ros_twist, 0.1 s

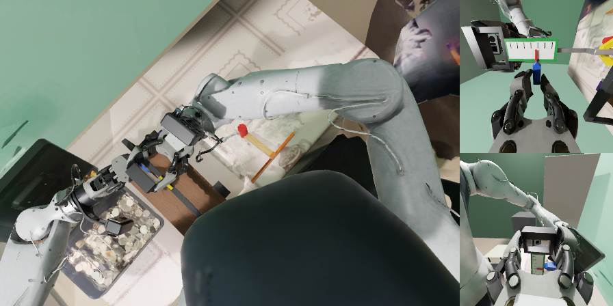R 292 164 432, -51 81 27, 85 53 1, 65. L 339 192 343, 22 -97 12, 3 -12 -99, 14. Camera 190 20 1054, 15 -5 -99, -32 -95 0

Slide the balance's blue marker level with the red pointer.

right_twist: {linear: {x: 0.000, y: 0.000, z: 0.000}, angular: {x: 0.00, y: 0.00, z: 0.00}}
right_gripper: {position: 0.025}
left_twist: {linear: {x: 0.000, y: 0.000, z: 0.000}, angular: {x: 0.00, y: 0.00, z: 0.00}}
left_gripper: {position: 0.030}
